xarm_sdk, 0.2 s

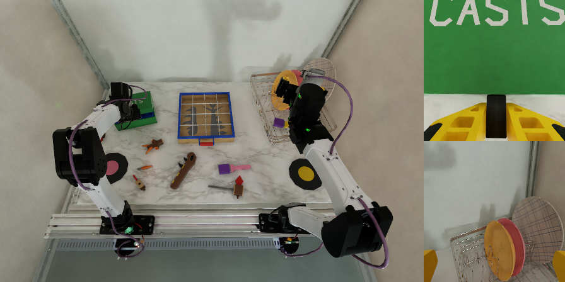R 398 -322 362, 94 -31 -12, -31 -95 -5, 93. L 457 346 108, 53 15 -84, 26 -96 -1, 14. Camera -116 -2 854, 51 -2 -86, -1 -100 2
right.set_servo_cartesian([398.2, -321.7, 361.6, -157.7, -82.5, -40.5])
right.set_gripper_position(850)
left.set_servo_cartesian([457.2, 345.9, 108.4, -179.3, -33.2, 14.9])
left.set_gripper_position(130)

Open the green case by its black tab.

right.set_servo_cartesian([398.2, -321.7, 361.7, -157.6, -82.5, -40.6])
left.set_servo_cartesian([502.4, 358.9, 178.1, -180.0, -37.2, 14.5])
left.set_gripper_position(94)
